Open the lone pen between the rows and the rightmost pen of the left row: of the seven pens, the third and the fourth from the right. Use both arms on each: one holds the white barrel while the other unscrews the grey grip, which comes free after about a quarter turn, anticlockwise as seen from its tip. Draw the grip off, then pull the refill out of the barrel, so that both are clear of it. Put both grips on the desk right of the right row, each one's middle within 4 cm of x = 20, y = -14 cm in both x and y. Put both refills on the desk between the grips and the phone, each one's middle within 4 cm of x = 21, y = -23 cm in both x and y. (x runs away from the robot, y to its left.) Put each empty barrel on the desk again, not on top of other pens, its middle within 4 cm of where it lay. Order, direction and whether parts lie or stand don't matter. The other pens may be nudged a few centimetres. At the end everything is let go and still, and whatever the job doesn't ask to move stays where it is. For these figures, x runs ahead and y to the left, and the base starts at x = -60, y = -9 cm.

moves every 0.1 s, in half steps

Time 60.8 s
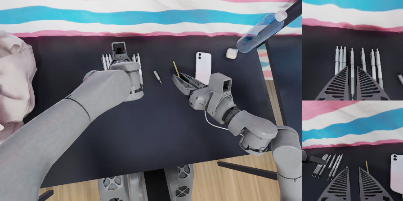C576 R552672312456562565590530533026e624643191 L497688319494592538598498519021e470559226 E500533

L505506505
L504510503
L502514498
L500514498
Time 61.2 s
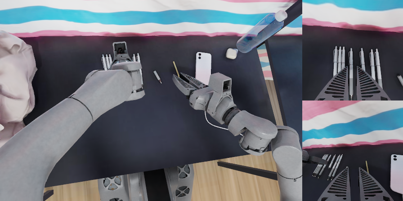C576 R552672312456562565590530533026e624643191 L498689320494592538598498519021e471560227 E500533

L498512500
L498512500
L498512500
L498512502
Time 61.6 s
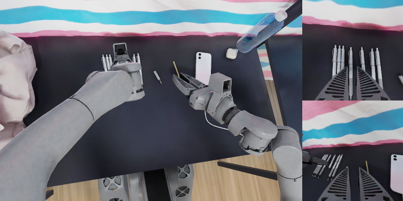C576 R552672312456562565590530533026e624643191 L498691320495592538598498519021e472561227 E500533

L496510501
L496510499
L496510499
L498510500
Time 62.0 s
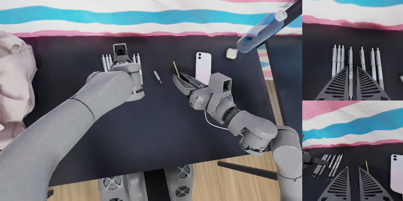C576 R552672312456562565590530533026e624643191 L498692320495592538598498519021e472561227 E500533

L500500500
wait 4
L498502500500500500478
L498502500500500500478
L498502502500500500491
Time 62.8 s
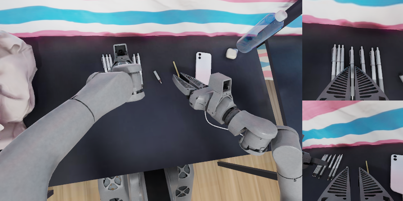C576 R552672312456562565590530533026e624643191 L498692320495592538598498519009e472561227 E500533

L498502502500500500491
L500500502500500500491
R484500496494500515500 L504488501506494485491
R471498490488498531500 L510476499510490469491
R467502490485498538500 L508468499513486463491
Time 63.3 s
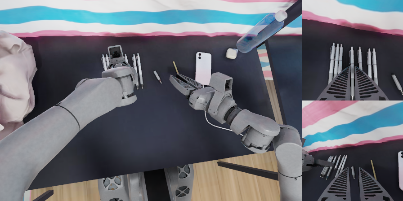C576 R548671311449559562586540533026e624644190 L500690319503591541597487521009e465560225 E500533

R469504490483498538500 L510468499515486464491
R469502490483500538500 L514470498515486464491
R469500492483500538500 L515472496513486463491
R467502490483498540500 L517476494513486463491e425530454
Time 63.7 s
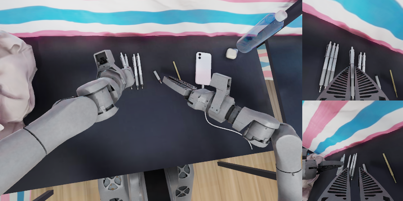C576 R540670307430548553568568528026e622645188 L505682319523582552587458527009e448561216 E500533

R471502492483498538500 L517478492513486463491e430538452
R471502492483500538500 L514486486511486463491
R471500494485500538500 L514484488511486463491
R473502494485500536500 L511480493511486465491
